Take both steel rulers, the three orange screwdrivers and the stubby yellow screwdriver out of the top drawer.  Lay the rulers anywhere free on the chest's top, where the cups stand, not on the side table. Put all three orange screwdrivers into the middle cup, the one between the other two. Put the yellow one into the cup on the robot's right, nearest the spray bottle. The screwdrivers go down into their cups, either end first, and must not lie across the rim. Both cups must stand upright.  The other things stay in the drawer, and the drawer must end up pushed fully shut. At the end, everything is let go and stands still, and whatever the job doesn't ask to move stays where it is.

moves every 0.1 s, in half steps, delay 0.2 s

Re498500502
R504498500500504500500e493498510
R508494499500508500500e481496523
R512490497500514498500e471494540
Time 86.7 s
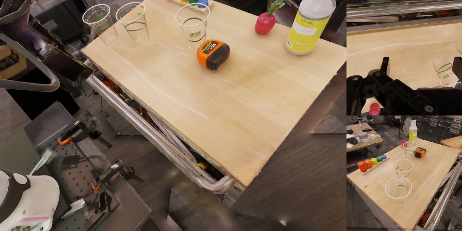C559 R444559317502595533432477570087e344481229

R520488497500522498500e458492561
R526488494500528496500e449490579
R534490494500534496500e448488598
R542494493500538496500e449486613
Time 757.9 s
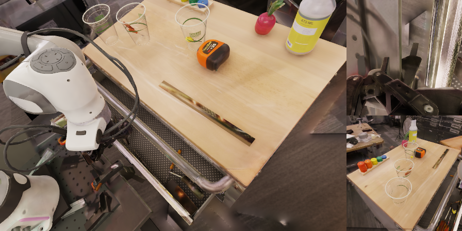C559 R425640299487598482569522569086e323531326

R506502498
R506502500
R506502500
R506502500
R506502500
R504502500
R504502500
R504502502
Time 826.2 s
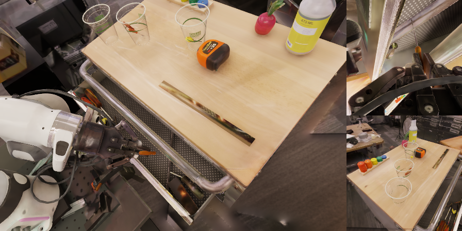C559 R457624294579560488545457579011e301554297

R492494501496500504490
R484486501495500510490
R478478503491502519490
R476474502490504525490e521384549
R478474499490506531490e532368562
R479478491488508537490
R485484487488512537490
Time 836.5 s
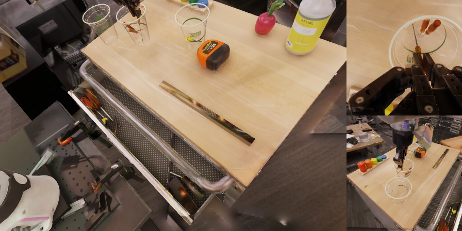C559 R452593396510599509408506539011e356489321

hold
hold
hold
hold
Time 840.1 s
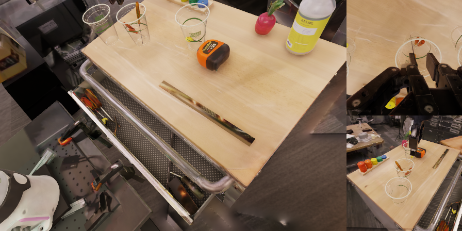C559 R448574381506600506408503540021e350481307

R547574365495494512500e485562573
R545574355497494512500e483572581
R542574347499492512500e486582589
R540572343505492510500e492592595
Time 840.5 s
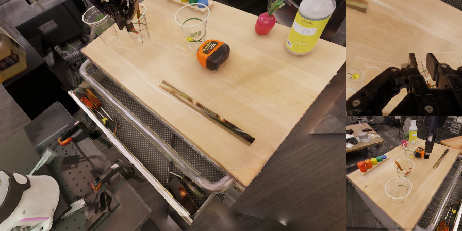C559 R452584363495600503408494539021e352483312

R540568341508494507500e500598598
R538564341514494503500e508606600
R534558343518494499500e516610597
R532552348522494495500e524616595
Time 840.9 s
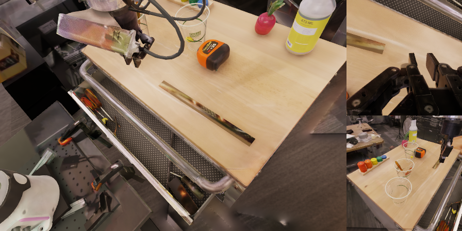C559 R455594342484599506408483536021e353491321

R533544354523494488500e532618592
R533536360525492482500e540622586
R533528366524492474500e545622579
R534522372522492469500e549622571
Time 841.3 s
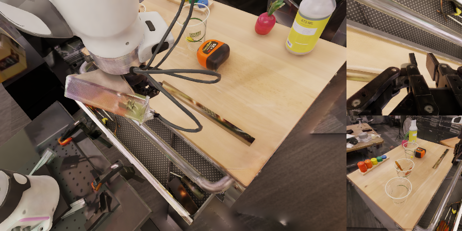C559 R457601319481596520409475532021e359502332

R532516378520492465500e550620563
R533510386518490461500e554616557
R533504394514490461500e555612549
R532500402511490459500e553604541
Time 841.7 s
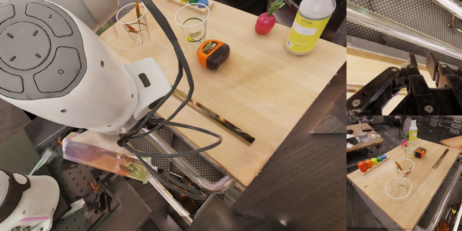C559 R459604303490594533406480527021e366513340

R530496412508490461500e548596533
R527494422504492464500e542586527
R526494434500494468500e533576522
R523494448498494474500e525562516
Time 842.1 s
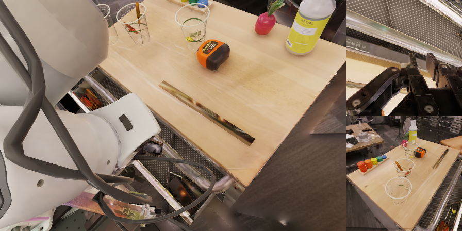C559 R460604294500592540403489524021e372521343

R522496461497496480500e517552513
R520496471495496484500
R520496475495496484500
R519496477497498486500
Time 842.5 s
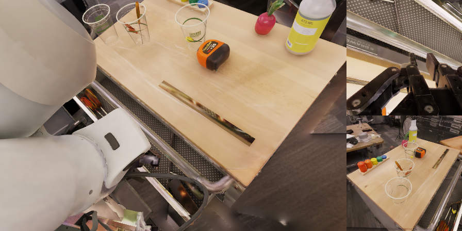C559 R461604290505591541403496522021e375526345

R519498477497498486500
R515498477497498490500
R509500481497500492500
R505500490
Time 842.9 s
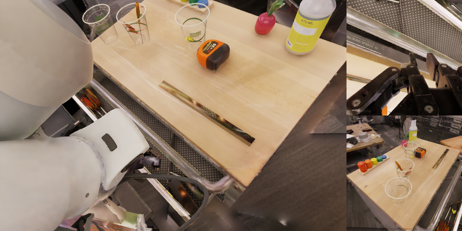C559 R462603288508591541402500521021e375527345

R502502496
hold
R498504504
R498504504
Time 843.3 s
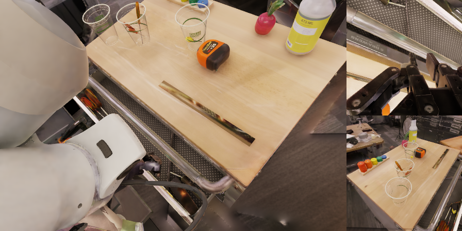C559 R463603286511591540402503521021e376530346

R498504504
R498504504
R498502504
R498502504
R500500504
R500500504
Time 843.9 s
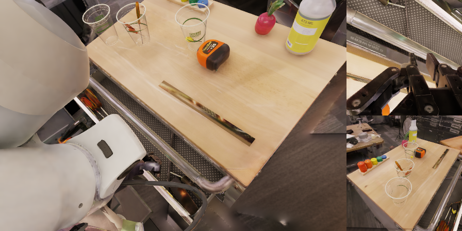C559 R463603286511591540402503521021e376531346

R500500504
R500500504
R500500504
R500500504
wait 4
R506528494504500500500
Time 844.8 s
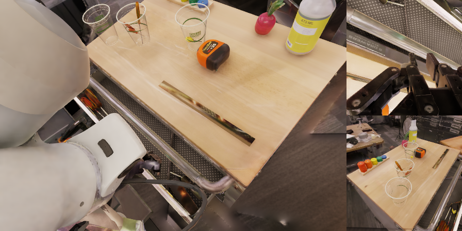C559 R463603287511591540402502521021e376530346

R509558489508500499500
R511570483508500499500
R514582475510500497500
R518586473512500495500e599480486
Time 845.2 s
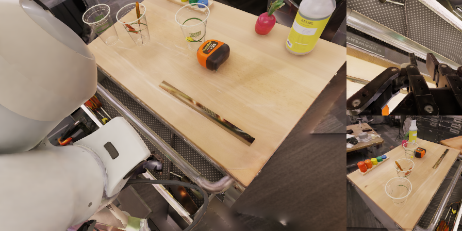C559 R463607288510590542402501521021e378530346

R521578477512498495500e597482484
R521574481514498495500
R523566484512498495500
R523558486510498495500
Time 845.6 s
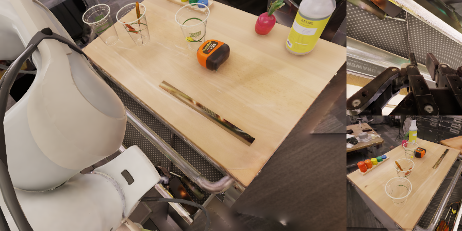C559 R464621285511587547402501522021e388530345

R519546489508498497500
R518538493506498498500
R514532497e530520496
R512530499e520524499
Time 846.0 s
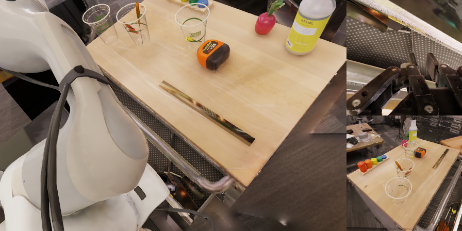C559 R465628284512585551402500522021e396530343

R508522497
R506520494
R507520490
R507522490
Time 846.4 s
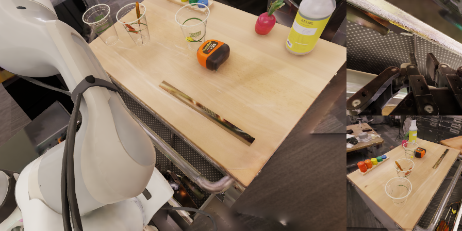C559 R466631286513584553403500522021e398531343

R507526488498496498500e512540503
R507524486e512542503
R507520482
R505514480
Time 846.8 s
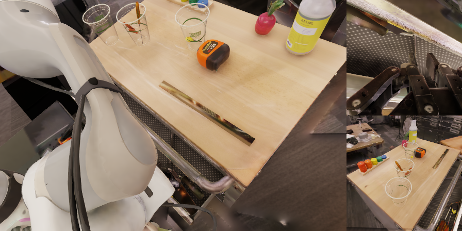C559 R466633288513583554402501522021e398531343

R505510480
R505508480
R503508482
R501506488
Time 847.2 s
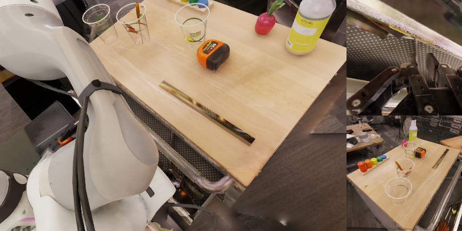C559 R467635287513583553402501522021e398533344

R502504494
hold
hold
R498498504
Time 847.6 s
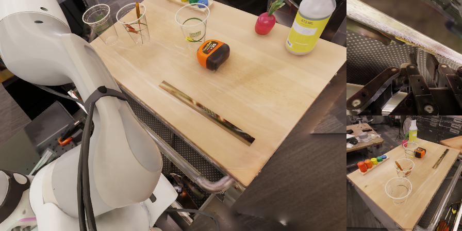C559 R467636285512584553402501521021e400536343

R498496504
R498496504
R498496504
R498496504
R498496504
R498496504
R498496504
R498496504
R498496504
R498496502
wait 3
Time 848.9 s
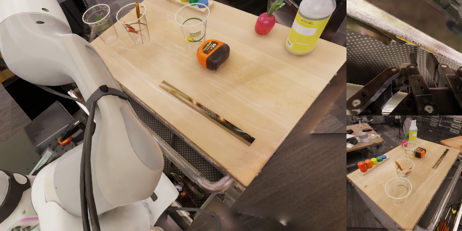C559 R467636285512584553402501520021e400537344

hold
hold
hold
hold
hold
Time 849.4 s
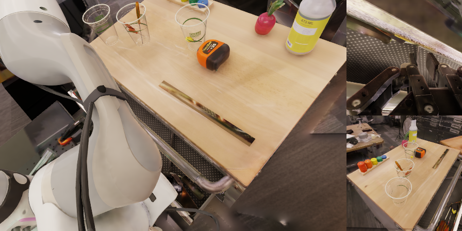C559 R467635286512584553402501521021e400536343

hold
R500508504498500500494
R503512508498500500494
R503512508
R503516508
R505518508
R505522508
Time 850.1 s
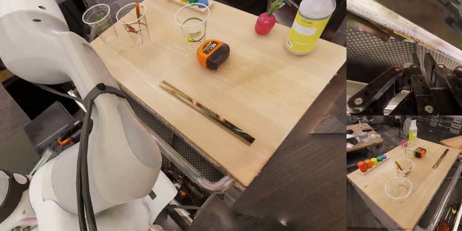C559 R467635287512584554402502520015e399536344

R505522508
R505522508
R506522506
R506522504e498514502
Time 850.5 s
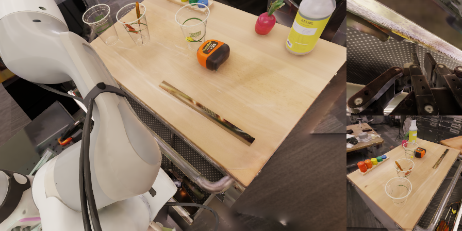C559 R467636288512584554402502519015e398536344

R508522503e498516502
R508520501
R508518499
R508516497
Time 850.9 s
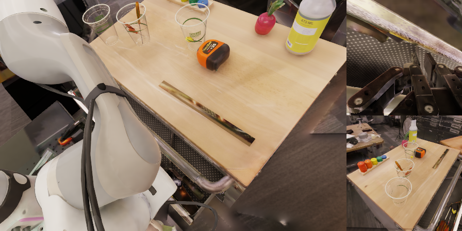C559 R466637289512583554402502519015e398536344

R508516497
R506516498
R504512498
R504508496
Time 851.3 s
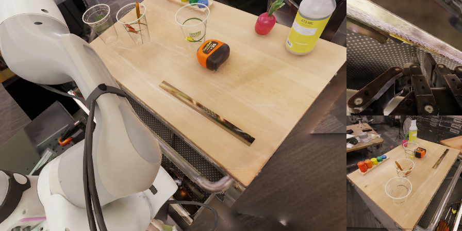C559 R467639289513583554402502521015e398537344

R504508496
R504508498
R504508498
R504506500
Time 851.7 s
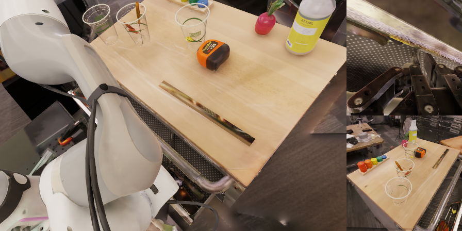C559 R467639289513583554402501521015e398537344

R506506500
R506506500
R506506500
R506506500
R506506500
R506506500
R506506500
R506506500
R506506500
R504504500
R504504500
R504502500
R504500498
R502498498
R502496498
R502496498
R502496498
R502496498
R502496498
R502496498
R502496498
R502496498
R502496498
R502492496500500500500
R502490494500502502500
R502488494502510506500
R504486494505518508500
R504486496507528512500
